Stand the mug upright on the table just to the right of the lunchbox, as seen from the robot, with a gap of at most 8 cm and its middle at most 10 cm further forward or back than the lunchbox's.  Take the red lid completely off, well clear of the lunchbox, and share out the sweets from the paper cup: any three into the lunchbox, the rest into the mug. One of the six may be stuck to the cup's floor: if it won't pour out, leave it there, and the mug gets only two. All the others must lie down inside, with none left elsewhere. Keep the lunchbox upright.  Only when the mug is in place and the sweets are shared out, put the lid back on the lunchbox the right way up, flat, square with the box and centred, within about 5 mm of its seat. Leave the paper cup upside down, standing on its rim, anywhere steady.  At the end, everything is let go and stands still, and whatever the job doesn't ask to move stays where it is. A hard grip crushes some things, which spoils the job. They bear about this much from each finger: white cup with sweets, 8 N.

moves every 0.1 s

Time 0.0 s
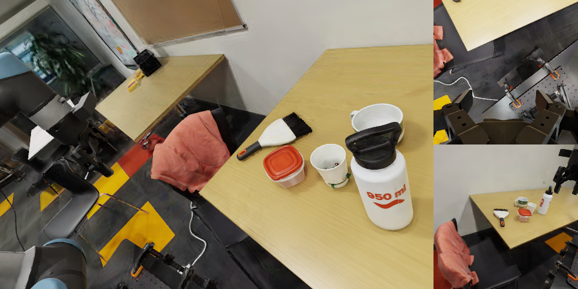C534 R384568362499600499528499404085

R506506504498498498500
R513513508496496497500
R528529516491492493500
R538540522487489491500
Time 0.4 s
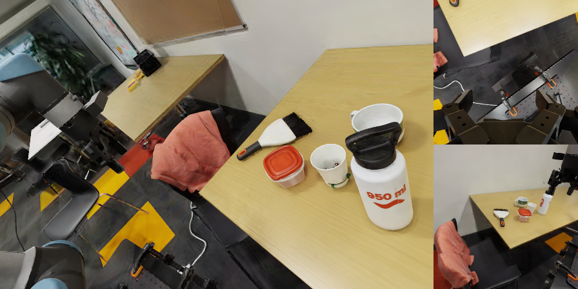C534 R391573366505600493533492406085

R545549527483486488500
R547551528482485488500
R548552528482484488500
R549552528483484488500
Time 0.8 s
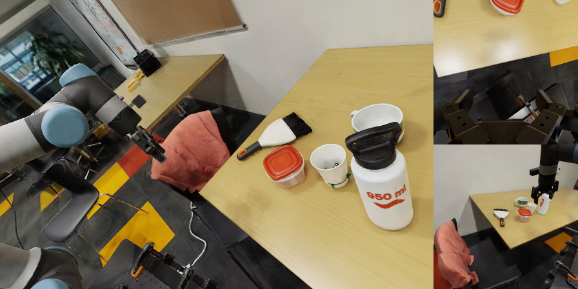C534 R408591376523594475546467418085

R548551529483485488500
R548550529483485488500
R549550530483485488500
R549550529483485488500
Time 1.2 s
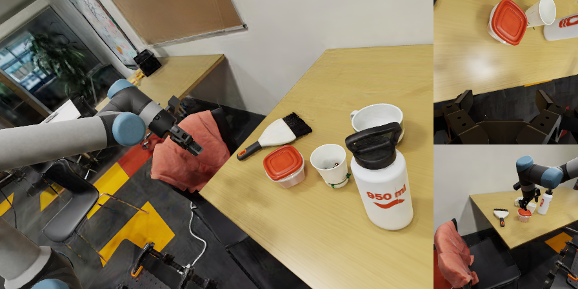C534 R426609387543582463553444437085

R549550529483485488500
R548550529483485488500
R542543526485486489500
R536538523486488490500
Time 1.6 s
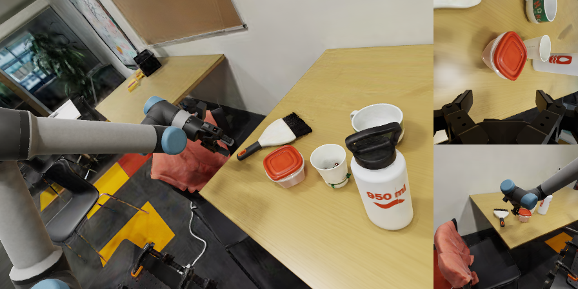C534 R442624397560569458553427456085

R524526515490492494500
R517519511493495496500
R506509504497498498500
R503505502
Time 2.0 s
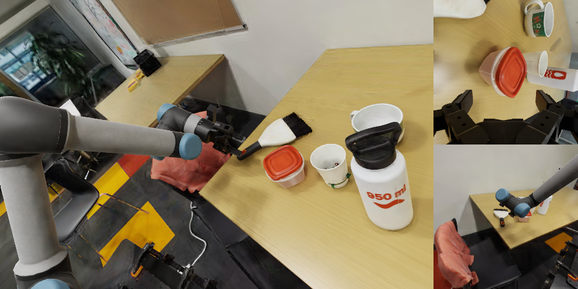C534 R449631402567560457551420467085

R499502499
R499502499
R499502499
R499502499
R499501499
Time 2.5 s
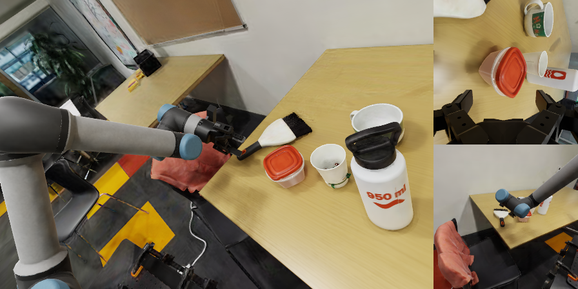C534 R449631402568560457551420468085

hold
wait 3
R502503498500500501460
R504506497500500501460
R509512494500500500460
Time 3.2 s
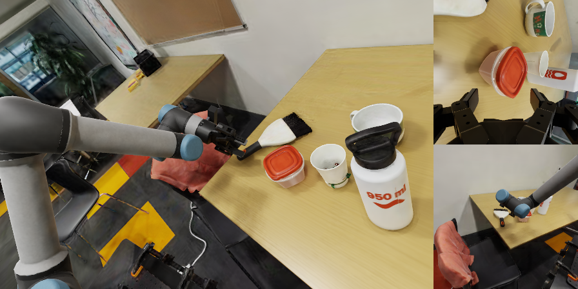C534 R450632401567560457551420468063

R513517492500500500460
R516520490500500500470
R517520490500500501481
R516519491501500500495
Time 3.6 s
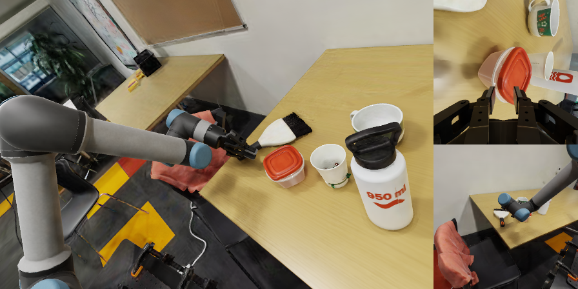C534 R455639398568560457551420469026

R515518491
R512514492
R510511493
R507507496
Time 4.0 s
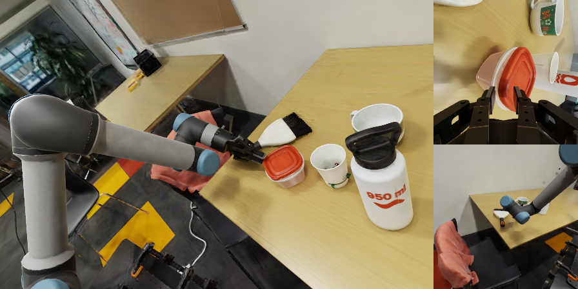C534 R459643395568560457551420468026

R505505497
R503503499
R503502500
R502502500
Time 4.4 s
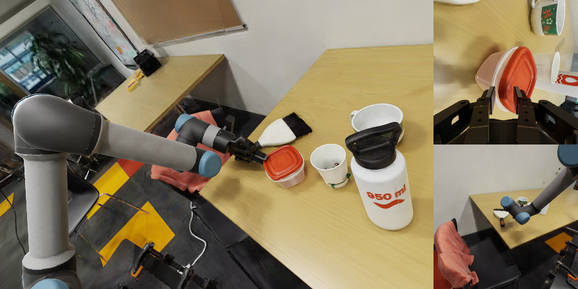C534 R459644395568560457551420468026

R502501500
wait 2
R501501501500500500474
R501500501500500500474
R500500500500500500474
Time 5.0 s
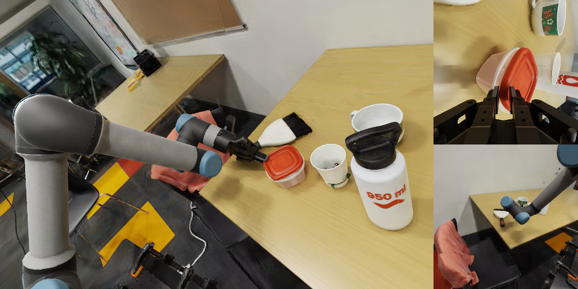C534 R460644395568560457551420468014

R500500500500500500486
R500499500500500500486
R500499500500500500486
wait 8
R500490500
R500481500
R500475500
